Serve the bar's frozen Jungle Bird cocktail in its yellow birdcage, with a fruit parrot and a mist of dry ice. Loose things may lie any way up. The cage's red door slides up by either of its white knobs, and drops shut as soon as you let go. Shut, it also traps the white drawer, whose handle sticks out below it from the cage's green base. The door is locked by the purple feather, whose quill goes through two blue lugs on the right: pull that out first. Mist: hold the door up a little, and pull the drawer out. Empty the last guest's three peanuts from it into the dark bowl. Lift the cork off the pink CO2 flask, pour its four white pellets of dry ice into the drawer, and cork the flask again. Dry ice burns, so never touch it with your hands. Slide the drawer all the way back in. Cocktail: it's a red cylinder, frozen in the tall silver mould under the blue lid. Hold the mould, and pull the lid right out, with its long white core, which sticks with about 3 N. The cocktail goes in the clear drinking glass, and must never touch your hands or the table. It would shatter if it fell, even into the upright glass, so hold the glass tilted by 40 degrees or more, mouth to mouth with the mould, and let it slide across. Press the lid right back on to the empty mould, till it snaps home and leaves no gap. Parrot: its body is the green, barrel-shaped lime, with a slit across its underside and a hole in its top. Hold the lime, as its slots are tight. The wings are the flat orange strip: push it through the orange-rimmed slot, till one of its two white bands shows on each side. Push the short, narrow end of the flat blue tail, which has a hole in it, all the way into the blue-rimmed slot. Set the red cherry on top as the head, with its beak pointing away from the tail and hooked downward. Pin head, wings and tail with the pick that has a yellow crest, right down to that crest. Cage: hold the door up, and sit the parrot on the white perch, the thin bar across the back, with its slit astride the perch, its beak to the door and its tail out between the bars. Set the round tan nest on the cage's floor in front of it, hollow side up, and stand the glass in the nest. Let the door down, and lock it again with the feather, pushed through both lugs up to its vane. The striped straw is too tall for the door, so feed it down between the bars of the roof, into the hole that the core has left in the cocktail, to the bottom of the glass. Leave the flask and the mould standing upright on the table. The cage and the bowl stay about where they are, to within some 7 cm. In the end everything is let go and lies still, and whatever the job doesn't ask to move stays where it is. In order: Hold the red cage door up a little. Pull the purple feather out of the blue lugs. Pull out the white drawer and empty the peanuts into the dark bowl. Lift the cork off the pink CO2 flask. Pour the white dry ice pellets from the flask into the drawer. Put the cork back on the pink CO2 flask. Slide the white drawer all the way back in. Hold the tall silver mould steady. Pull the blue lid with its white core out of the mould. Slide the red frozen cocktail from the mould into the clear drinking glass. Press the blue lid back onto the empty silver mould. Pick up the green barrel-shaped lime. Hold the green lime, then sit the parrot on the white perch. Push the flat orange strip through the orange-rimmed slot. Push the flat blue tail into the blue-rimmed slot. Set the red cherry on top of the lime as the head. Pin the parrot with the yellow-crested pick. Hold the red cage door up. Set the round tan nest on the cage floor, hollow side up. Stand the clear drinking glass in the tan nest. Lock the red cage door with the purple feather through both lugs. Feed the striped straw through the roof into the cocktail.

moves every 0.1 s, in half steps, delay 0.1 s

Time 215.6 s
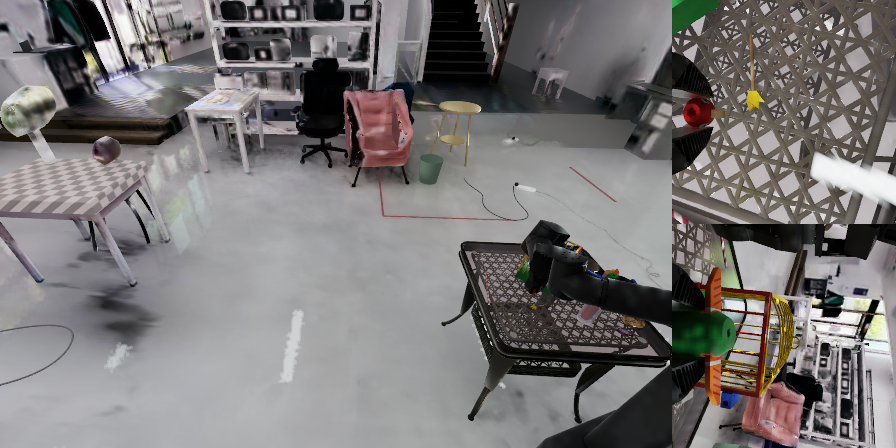C537 R762727462441503581580488559035e872709373 L703750467500600500402500480024e662667405

R487484489487492513490 L545462492500486500490
R485478488487492514490 L560454493501486498490
R490486492490494509490 L536470493500490500490
R497494497 L536470493502490501490
L549462492500486500490
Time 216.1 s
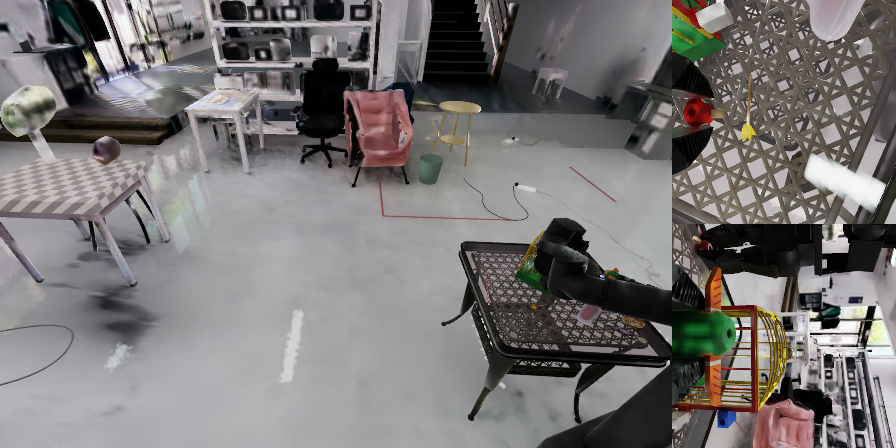C537 R759723460436505577577501564035e873709373 L713741466499600500406499467024e662666405

L560454491500488500490e507500509
L538470494500492500490
L541472491501492498490
L549466487500486500490
L561458487500486500490
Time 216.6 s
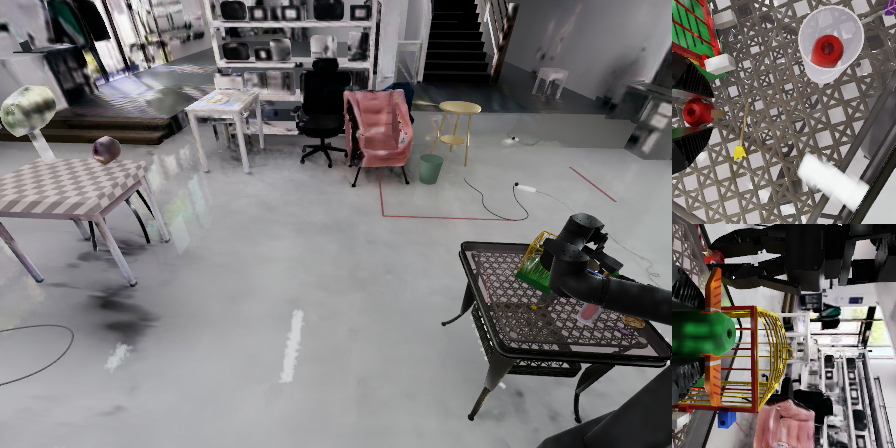C537 R759723460436505577577501564035e873709373 L724733464499600500410500457024e663665407

L539470492500492500490e509476516
L539470492500492500490e511470518
L545462492499486502490
L559456489500488500490
L538470494500492500490
